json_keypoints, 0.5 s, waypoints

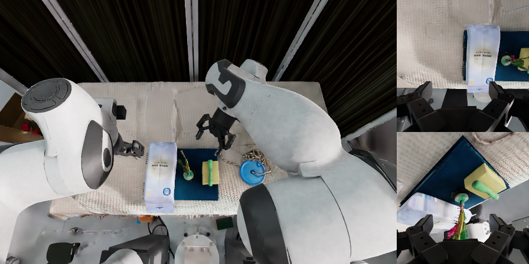R 440 -14 130, -60 41 -69, -65 -76 11, 85. L 340 232 286, 0 -1 -100, 7 -100 1, 85. Camera 185 6 879, 38 2 -93, 6 -100 1
{"right": {"points": [511.3, -63.6, 213.1, 473.8, 25.5, 124.7, 405.9, -53.7, 136.0]}, "left": {"points": [339.4, 232.9, 406.3, 343.2, 179.9, 286.6, 336.0, 284.6, 286.0]}}

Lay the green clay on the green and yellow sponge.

{"right": {"points": [508.2, -58.8, 215.9, 470.2, 29.8, 127.3, 402.7, -49.8, 138.7]}, "left": {"points": [339.3, 232.9, 406.3, 343.2, 180.0, 286.6, 335.9, 284.7, 286.1]}}
